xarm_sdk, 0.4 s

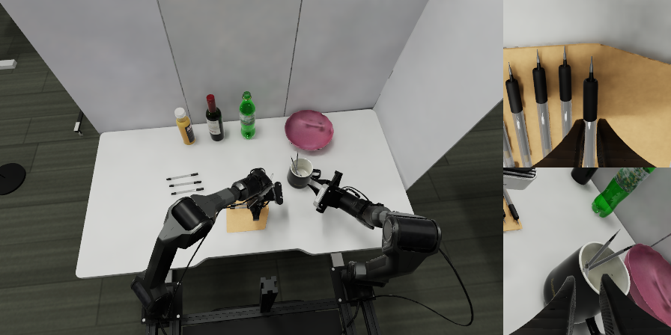R 308 -211 137, 72 58 -39, 68 -48 55, 17. L 280 -5 41, 6 10 -99, -100 3 -5, 8. Camera -133 16 1063, 49 -2 -87, -8 -100 -2
right.set_servo_cartesian([308.5, -210.5, 137.1, 125.2, -47.8, 101.2])
right.set_gripper_position(143)
left.set_servo_cartesian([280.3, -4.8, 40.9, -176.9, 6.1, -91.3])
left.set_gripper_position(71)

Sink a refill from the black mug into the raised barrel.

right.set_servo_cartesian([308.6, -210.8, 137.1, 125.3, -47.8, 101.1])
right.set_gripper_position(145)
left.set_servo_cartesian([281.0, -4.6, 19.2, -176.8, 6.2, -91.3])
left.set_gripper_position(0)
